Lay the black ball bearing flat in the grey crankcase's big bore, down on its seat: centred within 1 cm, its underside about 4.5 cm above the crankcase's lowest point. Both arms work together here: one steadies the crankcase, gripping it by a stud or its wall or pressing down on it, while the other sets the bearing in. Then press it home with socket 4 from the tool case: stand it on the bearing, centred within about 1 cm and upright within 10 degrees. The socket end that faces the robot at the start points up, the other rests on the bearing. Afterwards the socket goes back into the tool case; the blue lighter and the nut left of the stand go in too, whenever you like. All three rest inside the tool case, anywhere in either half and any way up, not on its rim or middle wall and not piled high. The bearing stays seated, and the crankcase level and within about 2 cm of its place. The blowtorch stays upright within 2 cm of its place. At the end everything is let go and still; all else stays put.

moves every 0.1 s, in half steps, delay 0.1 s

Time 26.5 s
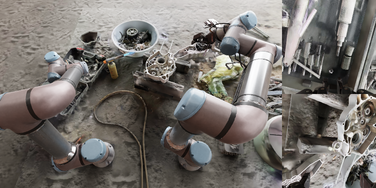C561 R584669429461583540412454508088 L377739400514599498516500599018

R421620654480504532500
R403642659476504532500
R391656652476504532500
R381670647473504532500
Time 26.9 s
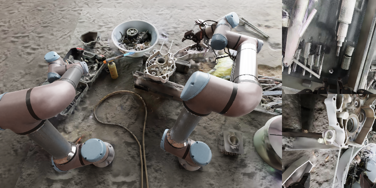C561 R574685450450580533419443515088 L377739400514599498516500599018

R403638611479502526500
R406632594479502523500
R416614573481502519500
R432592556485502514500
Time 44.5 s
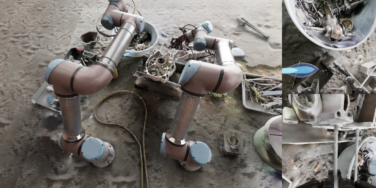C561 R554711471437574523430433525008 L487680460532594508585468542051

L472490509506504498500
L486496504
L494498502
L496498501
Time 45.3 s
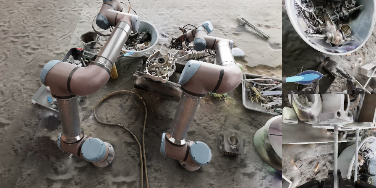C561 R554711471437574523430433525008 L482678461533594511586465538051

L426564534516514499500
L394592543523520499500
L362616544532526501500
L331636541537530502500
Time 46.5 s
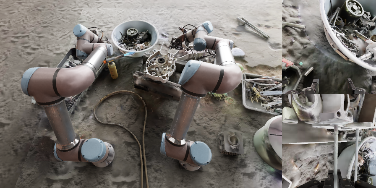C561 R554711471437574523430433525008 L429716467535586537593465494051

L347598423536524522500
L361590414533522521500
L365584406532522524500
L376576404530520524500
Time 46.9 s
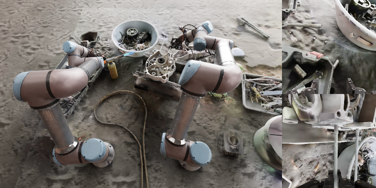C561 R554711471437574523430433525008 L409728458532582547595476479051

L398564413526518521500
L425548432518512517500
L453532454512508511500
L474520474506504506500
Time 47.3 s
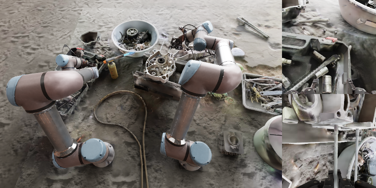C561 R554711471437574523430433525008 L396736447528579554594487470051

L489512486
L496508493
L499508498
L500506500
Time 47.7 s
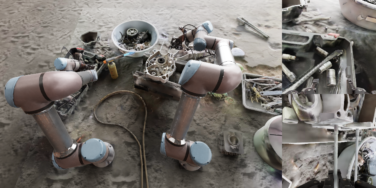C561 R554711471437574523430433525008 L394737445528578556594490468051

L500506500
L500504500
hold
hold
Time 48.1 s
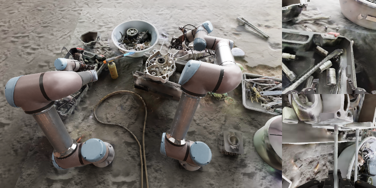C561 R554711471437574523430433525008 L394738445528578556594489468051

hold
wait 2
L501498502500500500484
L501498502500500500484
L500498500500500500484
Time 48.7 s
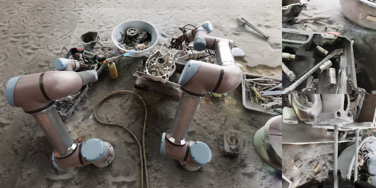C561 R554711471437574523430433525008 L394738445528578555594489468051

hold
hold
hold
hold
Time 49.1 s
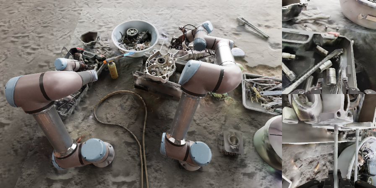C561 R554711471437574523430433525008 L394738445528578555594489468036

L508526519
L524576551500496500500
L534604566
L530596557
L522570541
L512542523
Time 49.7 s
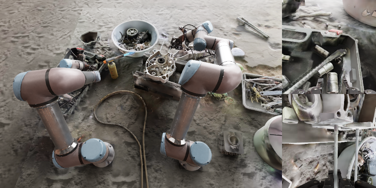C561 R554711471437574523430433525008 L397747451527578556595489469036

L508524512
L503514505
L502508503
L501506502
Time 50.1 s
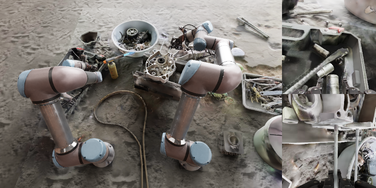C561 R554711471437574523430433525008 L398750453527578556595489470036

hold
hold
hold
hold
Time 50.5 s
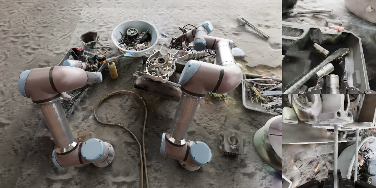C561 R554711471437574523430433525008 L398751453527578556595489470036

hold
L499498498500498500464
L499498498500498500464
L499498498500498500464
hold
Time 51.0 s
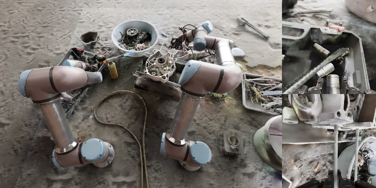C561 R554711471437574523430433525008 L398751453527579556595489470030

L500484500501500502476
L501472502501500502476
L501462502500500500476
L502458499
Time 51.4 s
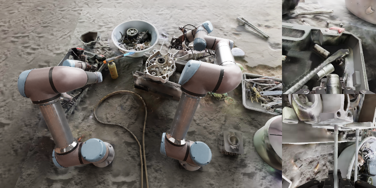C561 R554711471437574523430433525008 L398750453526578556595490471024

L502454499
L501452502
L501454502
L501454502
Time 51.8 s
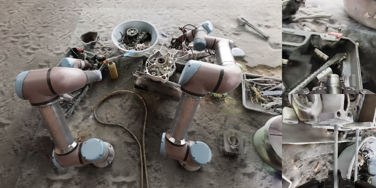C561 R554711471437574523430433525008 L398745453526579556595489471024

L501452502
L501452502
L501450502
L501450502
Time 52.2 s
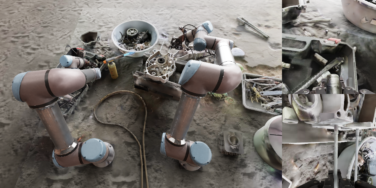C561 R554711471437574523430433525008 L398739453526579556595489471024

L501450502
L499454503
L499464503
L499476503
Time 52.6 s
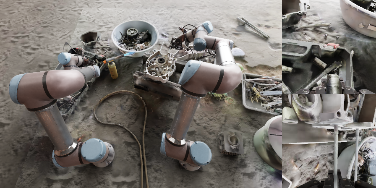C561 R554711471437574523430433525008 L398733453526579556595489471024

L501486502
L501492502
L501496502
hold
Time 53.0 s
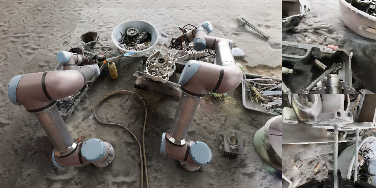C561 R554711471437574523430433525008 L398731453526579556595489471024

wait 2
L504500502
L513498506498500497490
L528494513493496490490
L547488522489494483490
L569480529484490475490
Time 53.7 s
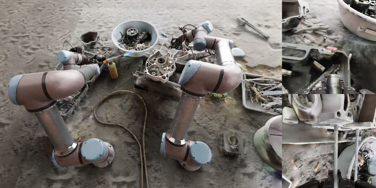C561 R554711471437574523430433525008 L399730454527579556595488471024

L592474535478486469490
L614466540470484462490
L635458543466480458490
L653448544458476453490
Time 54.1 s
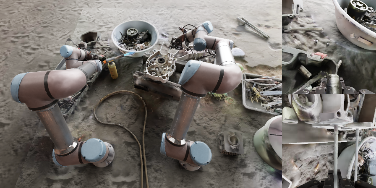C561 R554711471437574523430433525008 L410727458534579551594474477024

L669438540451474451490
L685428535446472449490
L698420526438470449490
L709410517432468451490
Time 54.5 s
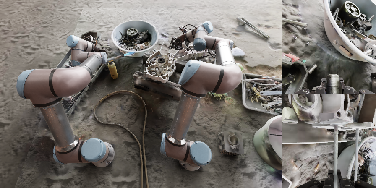C561 R554711471437574523430433525008 L429719463546580540588453494024

L717402507426466453490
L721394495423464455490
L723386484419464460490
L723380469415464465490
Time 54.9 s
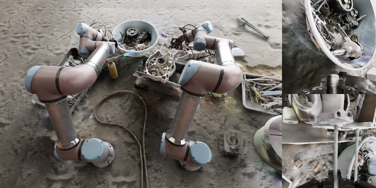C561 R554711471437574523430433525008 L455707465558578524575438521024

L720376457413464468490
L714372444412464474490
L706370435410466480490
L696372427411466484490
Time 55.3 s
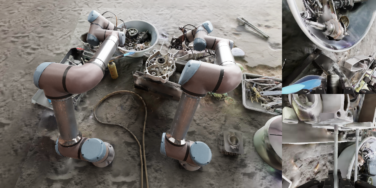C561 R554711471437574523430433525008 L481692461566574506561441553024

L683374422413468487490
L669378419416470492490
L654384417421474496490
L637394418428476499490
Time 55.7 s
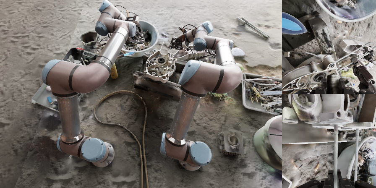C561 R554711471437574523430433525008 L504676452571569489549462578024

L621404422435480502490
L603416428443482504490
L586430437450484504490
L567444449460488505490
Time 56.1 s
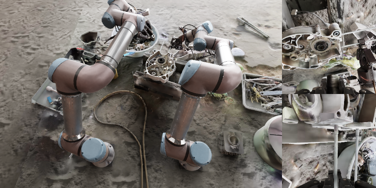C561 R554711471437574523430433525008 L519663442573564477541485590024

L548462464471492502490
L531478478482494502490
L518490488489496502490
L510498493494498502490
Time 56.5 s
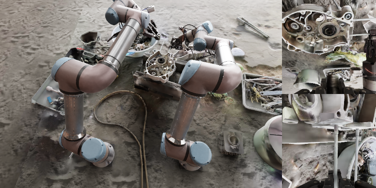C561 R554711471437574523430433525008 L525657437573562471538498593024

L505502497
hold
hold
L501504502
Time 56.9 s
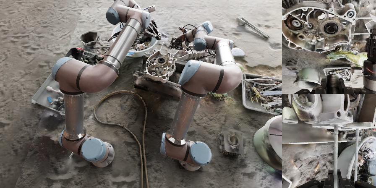C561 R554711471437574523430433525008 L526657436573562471537500593024

L501504502
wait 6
L504518502
L516566506
L530634506
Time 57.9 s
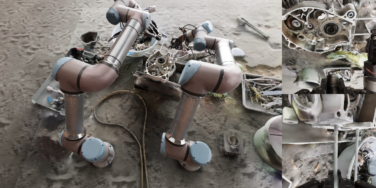C561 R554711471437574523430433525008 L527658437573562471537500593024

L542700499
L545740485
L534698483
L528688473
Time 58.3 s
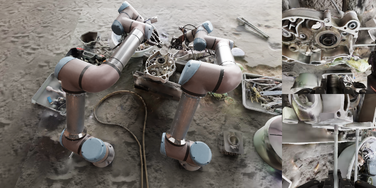C561 R554711471437574523430433525008 L530674437573562471537500593024

L519648471
L512604478
L506566484
L503538491
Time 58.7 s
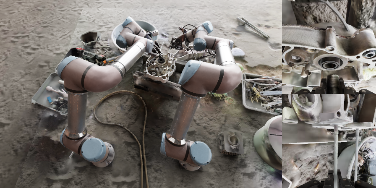C561 R554711471437574523430433525008 L534696434573562471537500593024

L501520494
L501510497
L499506498
hold
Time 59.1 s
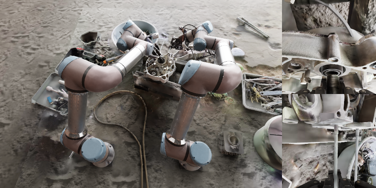C561 R554711471437574523430433525008 L534699433573562471537500593024

hold
hold
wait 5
L500500500
L500502500
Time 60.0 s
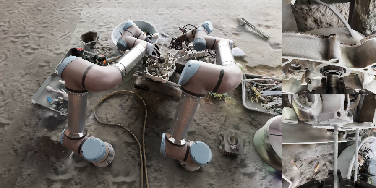C561 R554711471437574523430433525008 L534700433573562470537500593024

L500504500
L500506500
L500508500
L500510500
L500512500
L500512500
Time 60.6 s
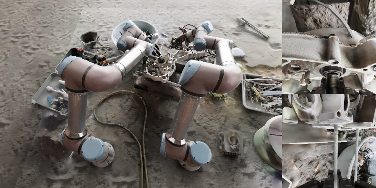C561 R554711471437574523430433525008 L534700433573562471537500593024

L500512500
L499512498
L499510498
L499510498
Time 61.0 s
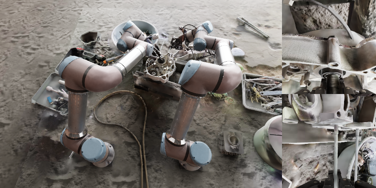C561 R554711471437574523430433525008 L534701433573562471537500593024

L499510498
L499510498
L499510498
L499508498
L499508498
L499508498
L499508498
L499508498
L499508498
L499508498
L499508498
L499504498498500501514
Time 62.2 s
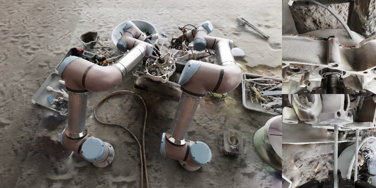C561 R554711471437574523430433525008 L534701433573561471537500593024

L499498498498500501510
L499498498498500501510
L499498498498500501510
L500498500500500500507
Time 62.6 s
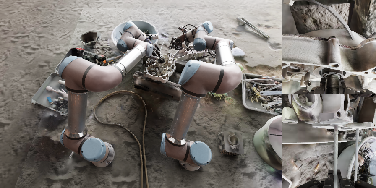C561 R554711471437574523430433525008 L534701433573561471537500593031

hold
hold
hold
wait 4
R500500500500500500540 L500498500500500500466
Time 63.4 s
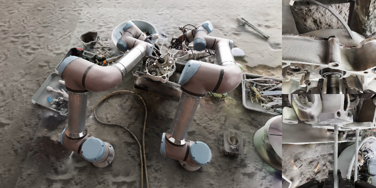C561 R554711471437574523430433525008 L534701433573561471537500593034

R500500500500500500540 L499500498500500500466
R500500500500500500540 L499498498500500500466
R500500500500500500540
R506490498499500498537 L499492498500500500476
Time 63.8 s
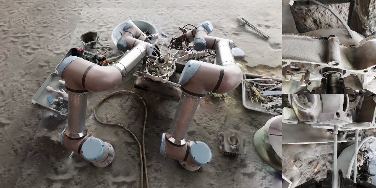C561 R554711471437574523430433525022 L534700433573561471537500593024

R509478496499500498520 L500486500500500500476
R514466496 L500478500500500500476
R516458495 L500472500
R520454494 L501468502
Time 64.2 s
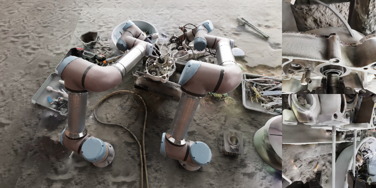C561 R554709471437574523430433526050 L534699433573561471537500593024

R520454494 L500466500
R520452494 L500466500
R517458494 L500470500
R514468496 L500478500
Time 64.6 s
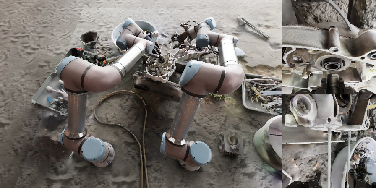C561 R556704470437574523430433526050 L534695433573561471537500593024

R509480496 L501486502
R506488498 L501492502
R504494499 L501494502
R503496501
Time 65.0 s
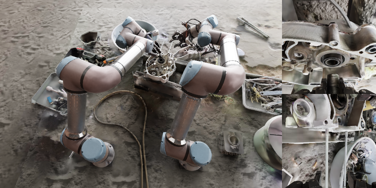C561 R557701469437574523430433526050 L534693433573561471537500593024

hold
hold
hold
hold
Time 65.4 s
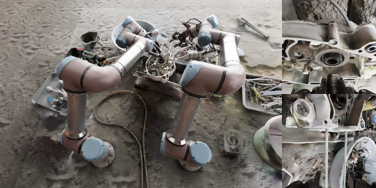C561 R557701469437575523430433526050 L534693433573561471537500593024

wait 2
L493500504503502501490
L475492514512504500490
L449480531527508497490
L416466550543512496490
L382448565559516495490
L354436576572520496490
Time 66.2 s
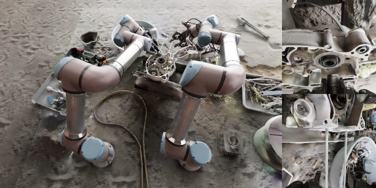C561 R558701469437575523430433526050 L530692435573563473539494592024

L332426583580524498490
L318420583585526502490
L310418578585528507490
L314420570581528512490
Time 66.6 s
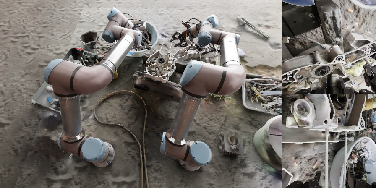C561 R558701469437575523430433526050 L510683446572568488548463580024

L328426559574526514490
L351436546561522513490
L386452531545516511490
L425468520530510506490
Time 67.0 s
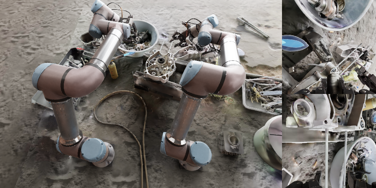C561 R558701470437575523430433526050 L490674454568573503557444560024

L456482509518506505490
L477490505509502503490
L489496502
L494498502
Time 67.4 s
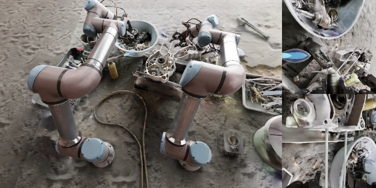C561 R557701470437575523430433526050 L483671455567574508561440552024

hold
hold
hold
L495506503503502501490
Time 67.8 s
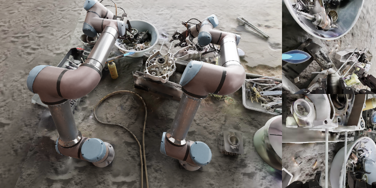C561 R557701469437575523430433526050 L482671455566574509561440552024

L482522509508504502490
L458546520518508505490
L430576531527512509490
L399608542539516515490
L367638548549520521490
